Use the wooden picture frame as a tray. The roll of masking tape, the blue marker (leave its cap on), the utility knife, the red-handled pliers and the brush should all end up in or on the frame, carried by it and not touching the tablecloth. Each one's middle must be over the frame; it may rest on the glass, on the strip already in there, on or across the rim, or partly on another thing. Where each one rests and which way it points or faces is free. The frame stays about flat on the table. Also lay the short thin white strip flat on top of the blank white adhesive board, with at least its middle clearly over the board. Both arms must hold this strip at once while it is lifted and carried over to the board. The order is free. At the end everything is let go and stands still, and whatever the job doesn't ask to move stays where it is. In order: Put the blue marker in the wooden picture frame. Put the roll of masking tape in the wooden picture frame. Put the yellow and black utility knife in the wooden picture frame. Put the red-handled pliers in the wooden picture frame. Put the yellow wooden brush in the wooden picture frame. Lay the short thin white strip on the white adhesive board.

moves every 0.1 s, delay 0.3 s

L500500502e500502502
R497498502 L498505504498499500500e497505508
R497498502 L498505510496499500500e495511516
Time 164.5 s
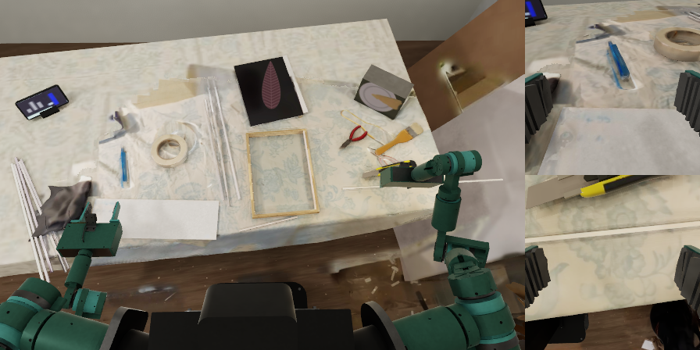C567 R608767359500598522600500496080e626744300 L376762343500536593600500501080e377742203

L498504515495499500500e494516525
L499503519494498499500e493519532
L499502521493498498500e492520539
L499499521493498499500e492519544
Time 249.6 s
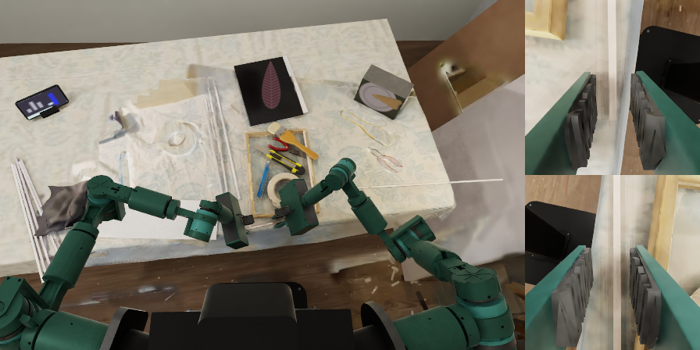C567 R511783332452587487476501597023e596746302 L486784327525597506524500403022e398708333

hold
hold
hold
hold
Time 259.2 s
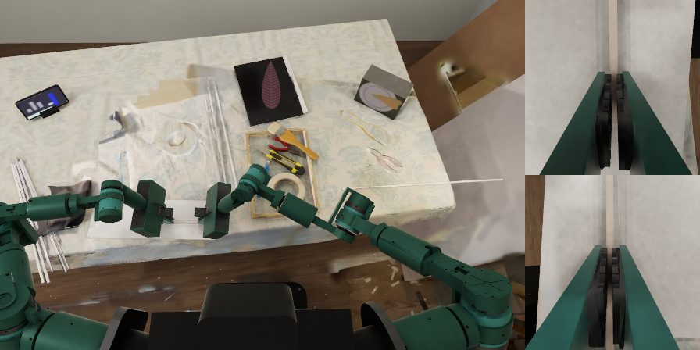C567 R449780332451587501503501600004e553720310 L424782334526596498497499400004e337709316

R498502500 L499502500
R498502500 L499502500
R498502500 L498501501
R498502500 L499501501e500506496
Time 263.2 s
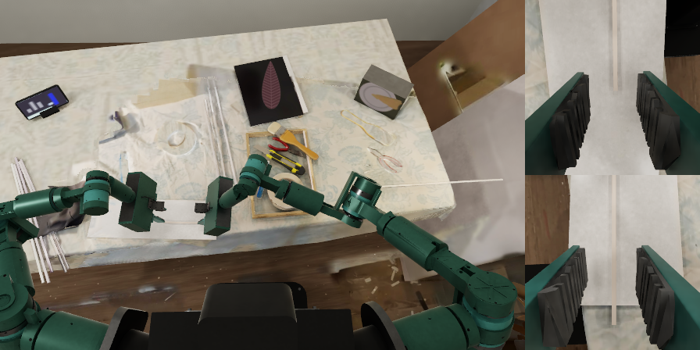C567 R452767332451587501503501600031e557713318 L420768335526597499496500400030e336706316

done
